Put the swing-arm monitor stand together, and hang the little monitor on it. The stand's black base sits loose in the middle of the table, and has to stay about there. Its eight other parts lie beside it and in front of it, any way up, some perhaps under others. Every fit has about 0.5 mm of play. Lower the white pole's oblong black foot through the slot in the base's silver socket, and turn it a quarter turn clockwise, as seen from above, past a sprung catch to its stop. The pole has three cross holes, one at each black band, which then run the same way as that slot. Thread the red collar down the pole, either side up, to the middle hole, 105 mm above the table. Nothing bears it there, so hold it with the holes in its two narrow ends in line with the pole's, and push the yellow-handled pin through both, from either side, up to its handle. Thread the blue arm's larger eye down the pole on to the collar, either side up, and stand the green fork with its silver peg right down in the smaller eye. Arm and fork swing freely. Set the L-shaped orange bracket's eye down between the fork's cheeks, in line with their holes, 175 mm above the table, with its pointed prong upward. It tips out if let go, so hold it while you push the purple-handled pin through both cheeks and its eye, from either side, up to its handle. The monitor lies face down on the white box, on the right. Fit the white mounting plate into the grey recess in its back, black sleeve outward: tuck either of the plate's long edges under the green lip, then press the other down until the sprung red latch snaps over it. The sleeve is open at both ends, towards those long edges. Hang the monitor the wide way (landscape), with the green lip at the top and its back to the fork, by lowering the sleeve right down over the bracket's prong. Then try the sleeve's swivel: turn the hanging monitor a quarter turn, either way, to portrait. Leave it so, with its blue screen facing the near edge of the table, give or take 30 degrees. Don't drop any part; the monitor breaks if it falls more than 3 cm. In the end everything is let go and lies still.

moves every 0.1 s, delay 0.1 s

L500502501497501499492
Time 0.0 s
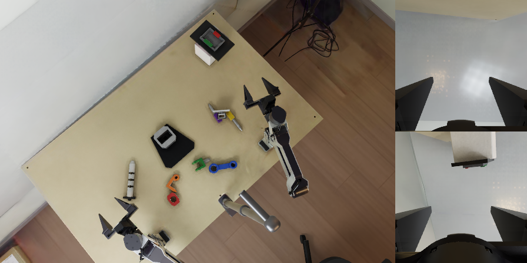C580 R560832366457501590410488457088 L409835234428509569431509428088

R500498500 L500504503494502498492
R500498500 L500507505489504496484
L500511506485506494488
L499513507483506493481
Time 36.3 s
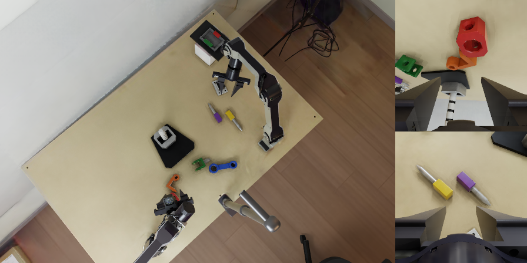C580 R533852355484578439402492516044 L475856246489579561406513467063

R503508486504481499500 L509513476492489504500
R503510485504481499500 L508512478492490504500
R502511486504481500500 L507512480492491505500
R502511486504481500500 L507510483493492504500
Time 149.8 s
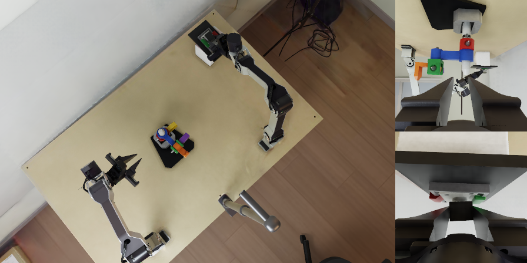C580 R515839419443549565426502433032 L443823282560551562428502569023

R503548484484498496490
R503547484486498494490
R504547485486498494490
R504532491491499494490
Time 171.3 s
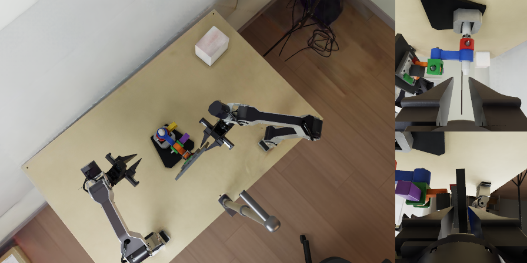C580 R506824290441553439575507434020 L442823282560551562428502569023

R499494499501499504500
R499494499501499503500
R499494499495498508500
R498493499489498512500
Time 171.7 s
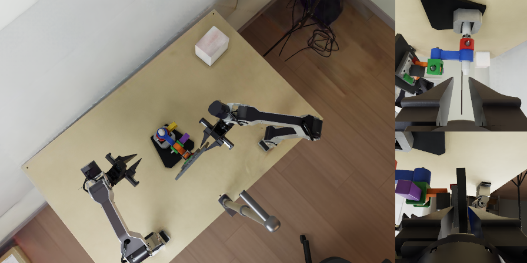C580 R506824290441553439575508434021 L442823282560551562428502569023

R500498501487499512500
R502500500487498512500
R502500500487498512500
R502500500487498512500
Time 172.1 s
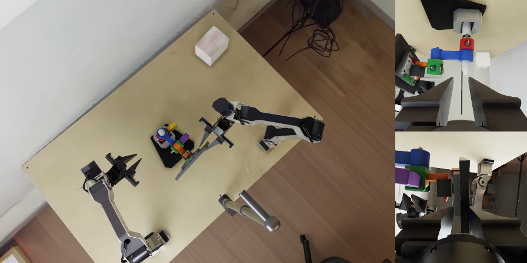C580 R504821290435528429576510435021 L442823282560551562428502569023

R502500500487498512500
R502502500487498512500
R502504500486498511500
R502504500485498512500
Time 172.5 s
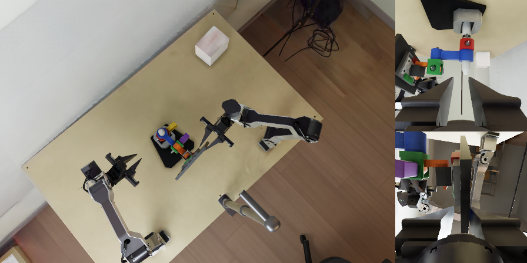C580 R504818289434504425575512435021 L442823282560551562428502569023

R502506500489498508478
R502507500493498505478
R501508501496500501489
R500507501498500499489
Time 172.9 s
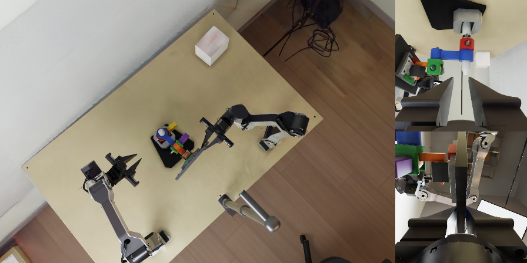C580 R505818289437490423576513436011 L442823282560551562428502569023

R499504501499501498489
R497500499505502493490
R495496496511503488490
R495492494514504485490
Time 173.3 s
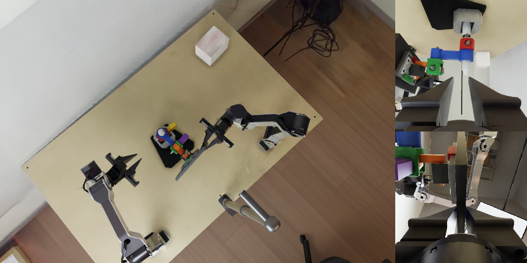C580 R505818289437492423576514436011 L442823282560551562428502569023

R494490493517505482490
R494490491520505480490
R494490490522506478490
R494490489524506477490
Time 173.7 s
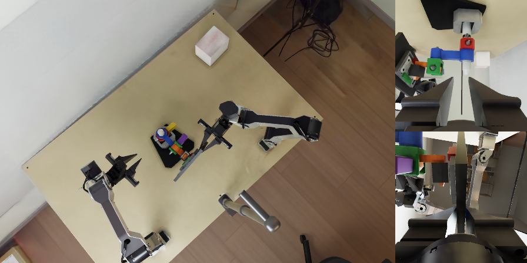C580 R502816286435511424576512436011 L442823282560551562428502569023

R495491490525505477490
R495493490525505478490
R493495491523504480490
R491497491518503483490
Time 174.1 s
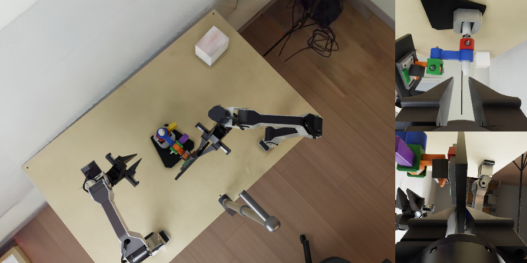C580 R501813283438545436575512435011 L442823282560551562428502569023

R490499491515502485490
R490500491514502486490
R489502491514502486490
R489504491514503486490
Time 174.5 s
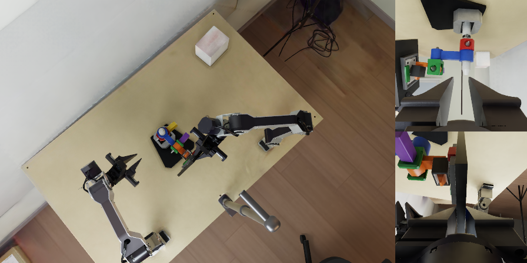C580 R498812279447569451575512435011 L442823282560551562428502569023

R489504491513503486490
R492504494509502490490
R493505495507501492490
R494505496508502492490
